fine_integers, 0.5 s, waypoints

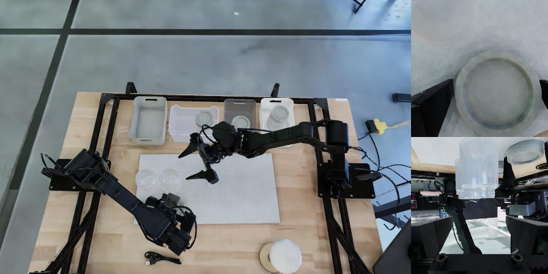R 0 94 149, -36 88 -31, -93 -37 1, 79. L -118 132 25, 46 -18 -87, -36 -93 0, 79. Camera -301 17 1019, 43 1 -90, 3 -100 0
-36,9419,14935,-17538,11913,12807,7910,-11755,13184,2544,28985,-5471,7710,7902

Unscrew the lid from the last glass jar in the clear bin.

342,8693,14877,-17550,11915,12785,7980,-11827,13164,3640,28922,-5443,7709,7980
